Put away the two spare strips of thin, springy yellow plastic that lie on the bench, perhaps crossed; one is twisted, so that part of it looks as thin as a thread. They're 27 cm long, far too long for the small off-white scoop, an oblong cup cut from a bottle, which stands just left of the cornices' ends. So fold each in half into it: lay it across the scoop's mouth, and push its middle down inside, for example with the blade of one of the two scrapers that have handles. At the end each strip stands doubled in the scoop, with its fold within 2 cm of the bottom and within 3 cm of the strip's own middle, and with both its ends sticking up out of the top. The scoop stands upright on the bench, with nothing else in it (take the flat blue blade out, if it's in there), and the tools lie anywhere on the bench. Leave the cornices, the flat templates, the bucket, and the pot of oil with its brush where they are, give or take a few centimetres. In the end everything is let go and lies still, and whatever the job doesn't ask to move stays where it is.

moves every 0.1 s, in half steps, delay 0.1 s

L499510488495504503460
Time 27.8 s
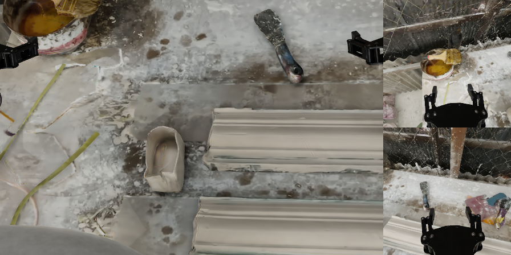C563 R544669360488559580599498517071e525663239 L406670371518558579597500478071e371661250

L497518478492508506460
L493540449481518511460
L488560425470526516477
L480576406465534523488e390434495
L480584396460538526500e368404511
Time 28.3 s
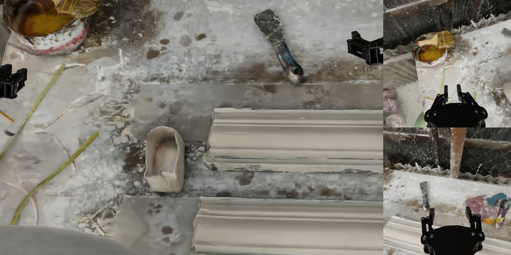C563 R544669360488559580599498517071e525663239 L405679359524572565593503462020e360655249

L475590390457540529500
L472588392458540527500
L475580403461536525500
L479570412466532522500e452424556
L484546443477522516500
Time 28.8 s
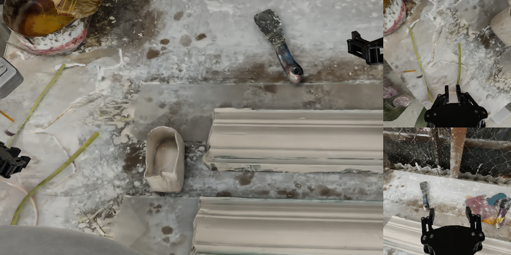C563 R544669360488559580599498517071e525663239 L402699334523593529576502435017e337634255

L487528468488514511500
L493512487495506503500
L496504498
hold
hold
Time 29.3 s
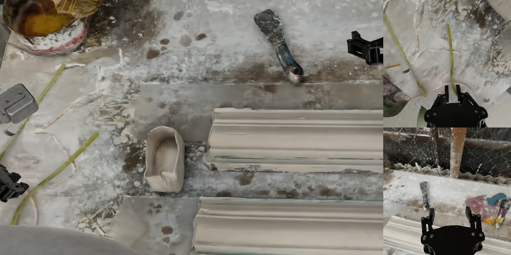C563 R544669360488559580599498517071e525663239 L399706325519597516568499426017e333627261

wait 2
L504510502500502500500
L509520506
L519536513500502500500
L527546517500504500500
L524540513e513510532
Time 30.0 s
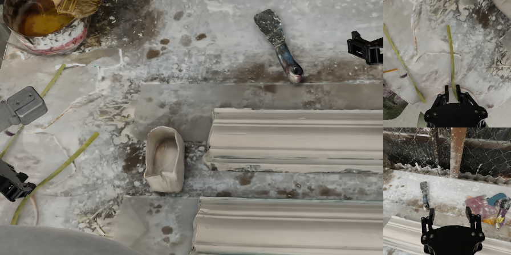C563 R544669360488559580599498517071e525663239 L401711327518597516567499425017e335630263

L513530508e505498528
L500522507
L498518504
L498514501
L498508497
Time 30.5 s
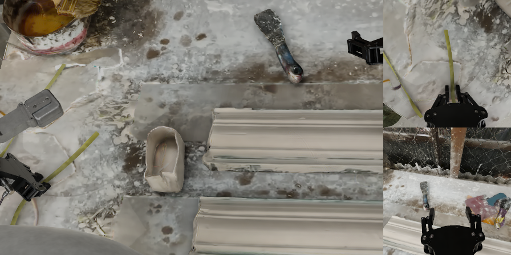C563 R544669360488559580599498517071e525663239 L404716329519597516566499425016e337631267

L500500500
L500500500
L500498500
hold
hold
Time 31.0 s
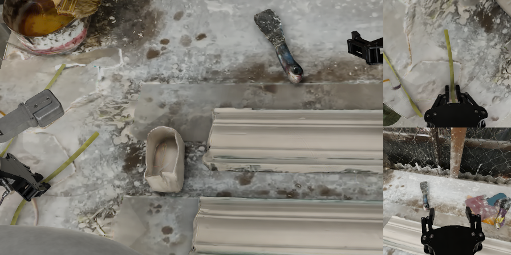C563 R544669360488559580599498517071e525663239 L404716329519597515566499425016e337631267

L500502500
L500504500
L500504500
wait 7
L499506498500500500484
L496506498500500500484
L498506497500500500492
L498504497500500500494
L498504497500500500494
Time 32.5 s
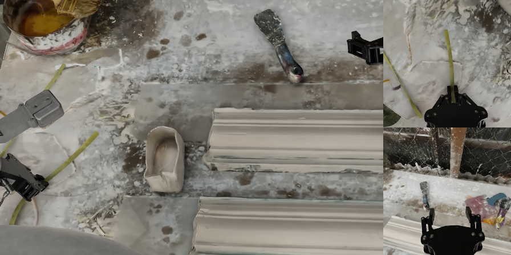C563 R544669360488559580599498517071e525663239 L404717329519597516566499425007e337631267

L498504497500500500494
L498504497
L498504497
L498504497
L498504497
L498504497
L498504497
L499490496500502500494
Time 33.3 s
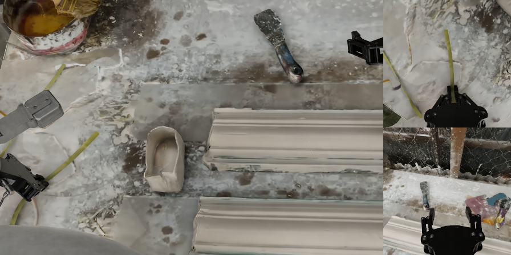C563 R544669360488559580599498517071e525663239 L404717329519597516566499425007e336630267

L500476497
L510440500507518493494
L519410506516530484494e456414504
L531400510512542489494e471426525
L549402510506550498494
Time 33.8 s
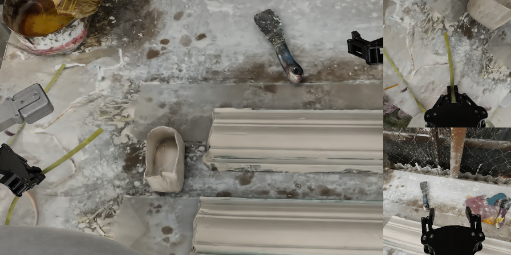C563 R544669360488559580599498517071e525663239 L407706329528595518557499418007e332622268

L577414519504554502494
L596428520502554506494
L610460520500538510494
L615484524502524513494
L620504517500522514494
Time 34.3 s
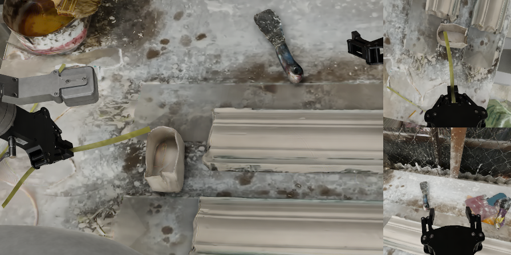C563 R544669360488559580599498517071e525663239 L429689331528596504516500401007e342619291

L617508520500522517494
L602508526503518518494
L596508525503518515494
L569508514501512512494
L546504509500508507494
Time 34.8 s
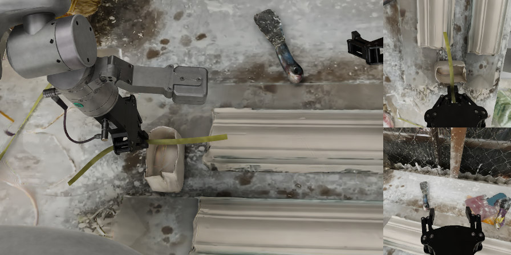C563 R544669360488559580599498517071e525663239 L456691334516599499500499400007e369610317

L519502509
L508500504
hold
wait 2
L500514500500498507494
L502526499502498516494
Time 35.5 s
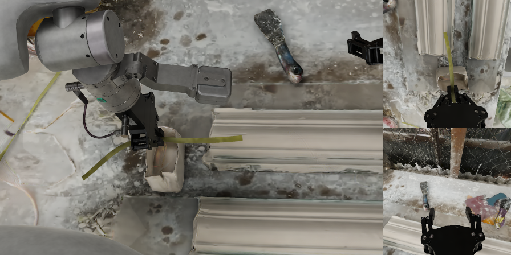C563 R544669360488559580599498517071e525663239 L460692335513599499499499400007e378607321

L503534500502498520494e567464521
L502536503502498520494
L501530504501500512494
L500524500
L500522503501502502494e520478503
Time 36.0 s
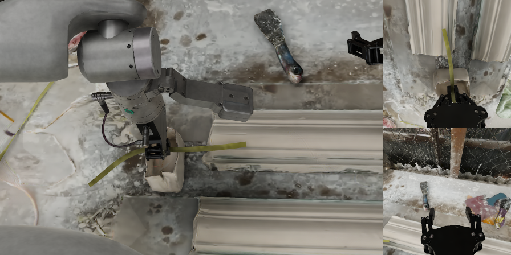C563 R544669360488559580599498517071e525663239 L461700335501600499500499400007e390603324

L500524500500504500494e523472505
L496520505
L495522503501502502494
L499524498e518492502
L500524497500504500494e521488502
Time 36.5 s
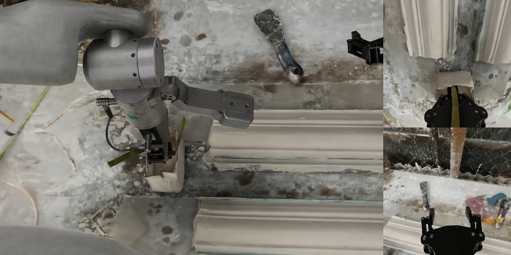C563 R544669360488559580599498517071e525663239 L461705335501600499498499400007e393600324

L498520504
L497520502
L499512498500502500514
L500506497498502501506e507496500
hold
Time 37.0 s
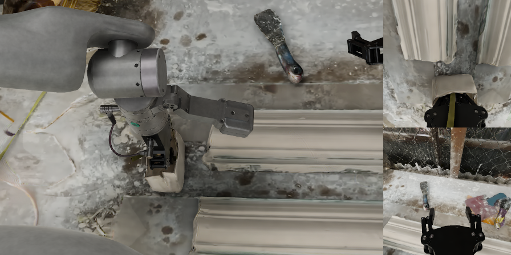C563 R544669360488559580599498517071e525663239 L461710335500600500496500400012e396600324

hold
hold
hold
hold
hold
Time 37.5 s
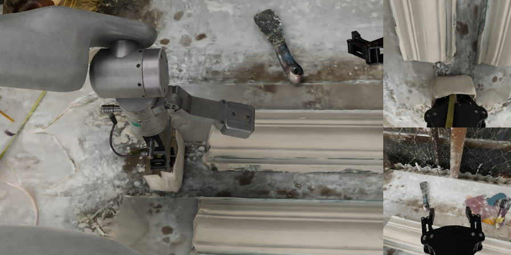C563 R544669360488559580599498517071e525663239 L461710335500600499495499400013e397599325

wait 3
L500486500
L500472500
L498452501
L498442501
L500426503
L501416502e493424497
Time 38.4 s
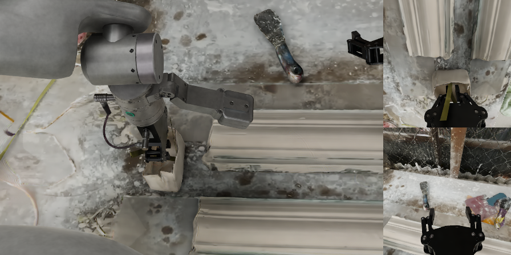C563 R544669360488559580599498517071e525663239 L461702335500600499495499400013e395594325

L496400505e491406491
L488392514
L464424518505486497505
L445460522505470494505
L408508526504456492500e403500481
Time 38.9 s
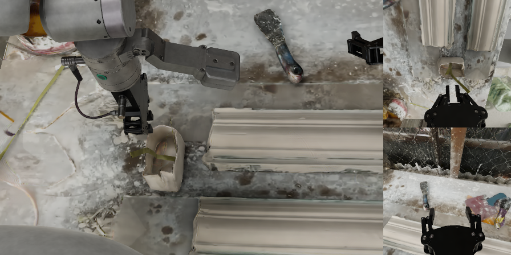C563 R544669360488559580599498517071e525663239 L458680336501600500499500400014e390577323

L392538531505450489500e395506474
L372552537506446491500
L372556535505444489500
L373558532505444489500
L372558530503444490500
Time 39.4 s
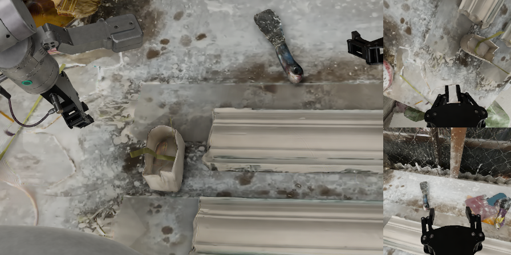C563 R544669360488559580599498517071e525663239 L428688346509599509547504412017e361582314

L372558530503442490500
L371558533505442489500
L383552529503448490500e435546440
L394548524503454493500e450544447
L430534518503468493500
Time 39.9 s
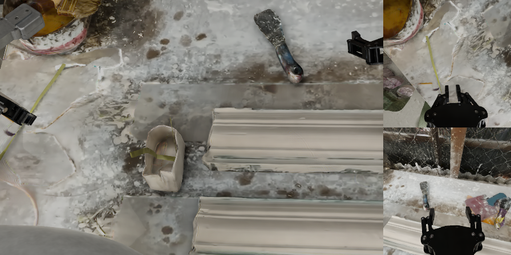C563 R544669360488559580599498517071e525663239 L399701355512598519582501443017e343591301

L454522508502480496500
L481508504500492497500
L492504499
L497502500
hold
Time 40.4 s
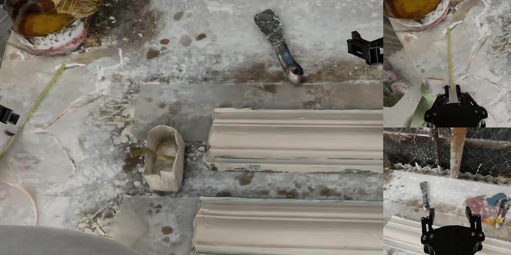C563 R544669360488559580599498517071e525663239 L391705357512597521589499454017e339594297

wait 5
L502508503
L506518508500498500500
L512534516500496500500
L515546521
L510542515501498502500
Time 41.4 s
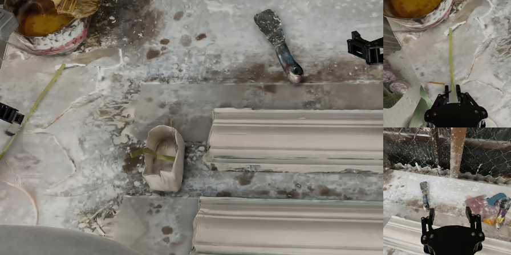C563 R544669360488559580599498517071e525663239 L391709358512597521589499455017e341596299

L507530507
L504522502
L504518502
L503512500499500498483
L503508500500500500483
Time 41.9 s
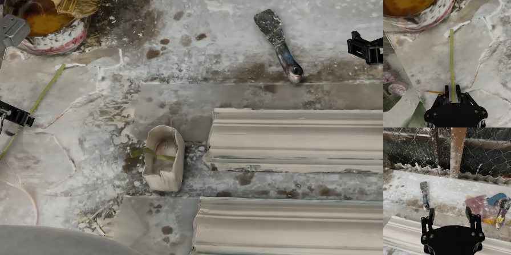C563 R544669360488559580599498517071e525663239 L393716361511597522590499456013e345600303

L499506498500500500491
hold
hold
hold
hold
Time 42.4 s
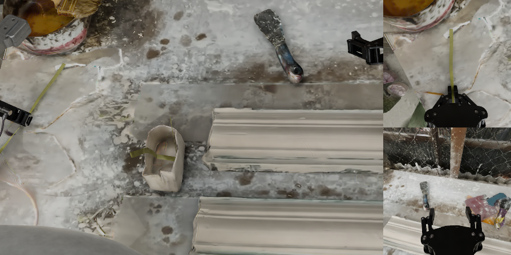C563 R544669360488559580599498517071e525663239 L393717361512597522590499456005e345600303

hold
hold
hold
hold
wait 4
L500490497
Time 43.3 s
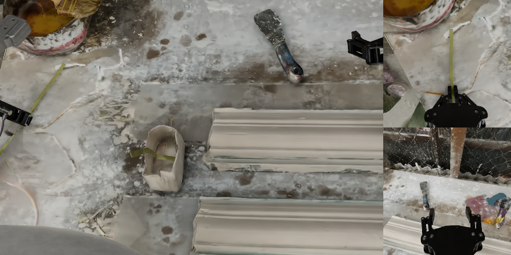C563 R544669360488559580599498517071e525663239 L393717361512597522590499456005e345600303

L502476496
L509438499
L514406500
L533382498503510500496
L547372491503518500496
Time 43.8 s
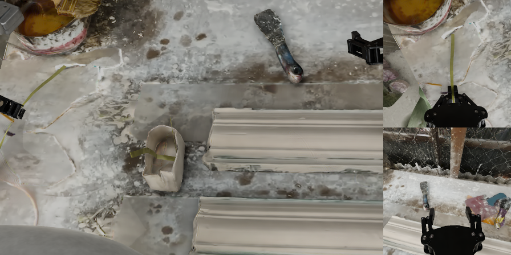C563 R544669360488559580599498517071e525663239 L394707359511597521590499456005e342595300

L575380481503542498496e491470487
L590392475503564498496e503472500
L607418463502572499496
L614432463503576500496
L623462456500580500496
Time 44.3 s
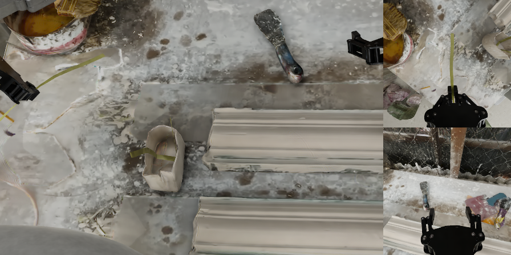C563 R544669360488559580599498517071e525663239 L415679352520597514559499419005e344586301

L626484457500580500496
L627500451500580500496
L627506451501580502496
L613508456501572502496
L603508461501564502496
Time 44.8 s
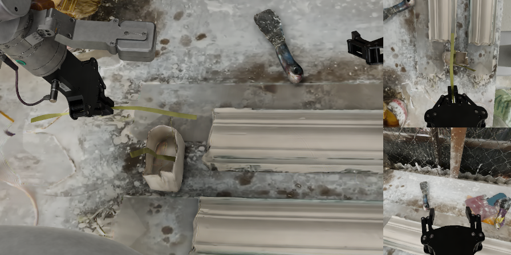C563 R544669360488559580599498517071e525663239 L445676341525597499497499400005e362578314

L569506476501542502496
L544502483501526502496e542506514
L519500496502512499496e513508505
L509500496
hold
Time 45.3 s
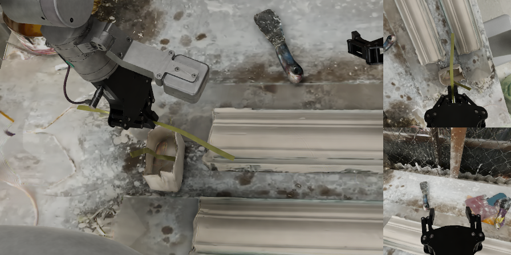C563 R544669360488559580599498517071e525663239 L461677335522597491463500407005e378577321

hold
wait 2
L500512500
L498524501499502498496
L496548501499504498496
L494566502498506497496
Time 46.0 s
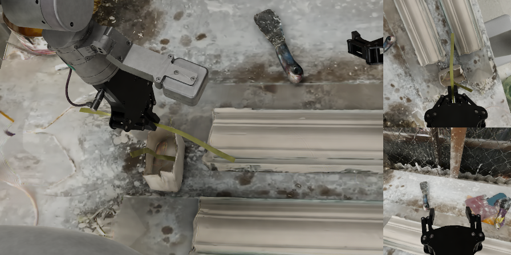C563 R544669360488559580599498517071e525663239 L461679335524597491463500407005e378578321

L496568498
L496562498497498500496
L500550497499492498496
L502546496499486498496
L502536496498484501496e496542501
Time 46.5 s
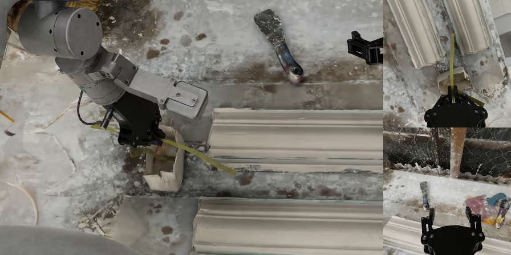C563 R544669360488559580599498517071e525663239 L460694336526596490464501407005e379588322

L502530496498486501496e494538499
L503516498499494498514
L502506499500498500509
L500500503500500500506
hold
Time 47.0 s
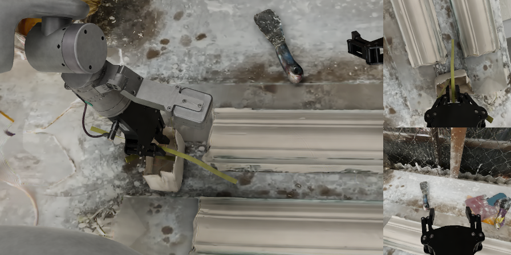C563 R544669360488559580599498517071e525663239 L460699335526596492471500404014e378593322

hold
hold
L500496500503500510500
L500492500507500520500
L506486498508502521500
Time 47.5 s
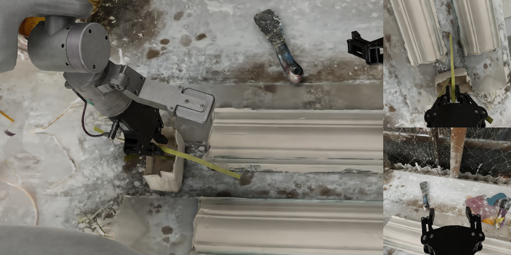C563 R544669360488559580599498517071e525663239 L459699336521597493471499404014e380593323

L507486500508502521500
L506490501504500512487
L504494499502500503487
L500498500500500500494
hold
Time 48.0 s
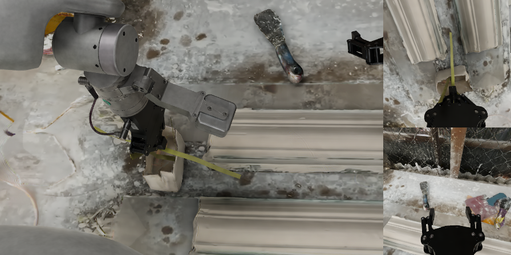C563 R544669360488559580599498517071e525663239 L460697335510599497471500404000e388590324

hold
hold
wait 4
L498512501503500510500
L498522501507500520500
L504528495503498515500
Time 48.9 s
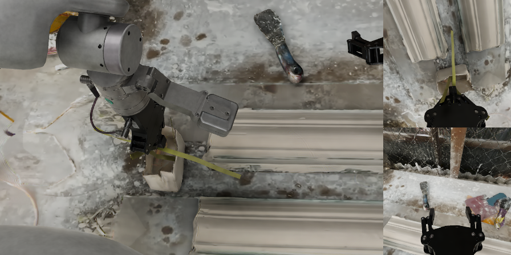C563 R544669360488559580599498517071e525663239 L460697336508600498471500404000e389590324

L504528495500494507500
L498528497501492504500
L501528494501492502500
L503528493500492500500
L503526493497492500500
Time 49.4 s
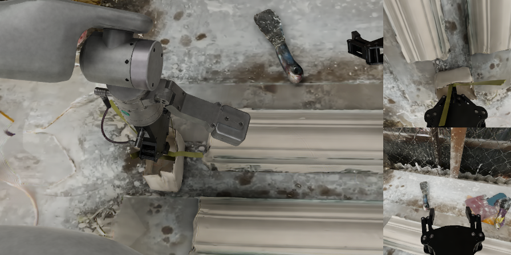C563 R544669360488559580599498517071e525663239 L460704336500600500477500403000e395595325

L501526494498492501500
L501526494500492500500
L503526493500492500500
L501526494498492501500
L500524497500492500500e509512499
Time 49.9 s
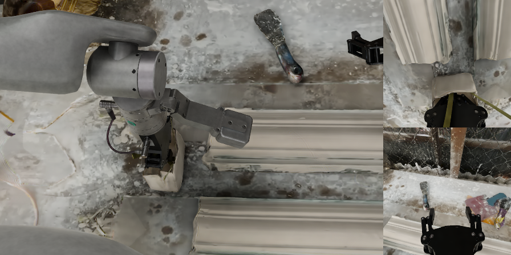C563 R544669360488559580599498517071e525663239 L460710336500600500483500401000e395601324

L502522496499494498500
L499514498
L500506497
L499504496
L498504497
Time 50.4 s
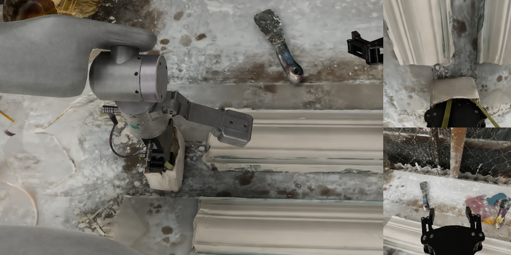C563 R544669360488559580599498517071e525663239 L460713336501600499488500401000e396603324

L498504497
L499504496
L499504496
L498504497
L498492497
L499480496
L500460497
L500446500
L501440502
